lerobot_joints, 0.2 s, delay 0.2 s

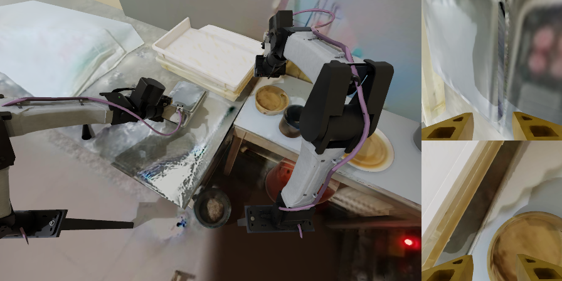R joints 1 116 99 -43 3 4, 508 -396 146, 50 -4 -86, -6 -100 1, 31. L joints -50 133 98 -13 -18 68, 419 -19 65, 65 -29 -70, -66 24 -71, 28. Camera -21 -177 615, 46 -1 -89, -2 -100 0
{"right_j1.pos": 1.3, "right_j2.pos": 116.3, "right_j3.pos": 99.1, "right_j4.pos": -42.8, "right_j5.pos": 3.4, "right_j6.pos": 4.0, "right_grip.pos": 33, "left_j1.pos": -50.0, "left_j2.pos": 132.6, "left_j3.pos": 98.1, "left_j4.pos": -13.1, "left_j5.pos": -18.3, "left_j6.pos": 68.0, "left_grip.pos": 30}

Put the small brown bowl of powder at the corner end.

{"right_j1.pos": 0.1, "right_j2.pos": 114.1, "right_j3.pos": 94.3, "right_j4.pos": -46.6, "right_j5.pos": 1.7, "right_j6.pos": -19.3, "right_grip.pos": 32, "left_j1.pos": -50.2, "left_j2.pos": 131.9, "left_j3.pos": 97.6, "left_j4.pos": -18.3, "left_j5.pos": -17.8, "left_j6.pos": 68.3, "left_grip.pos": 30}
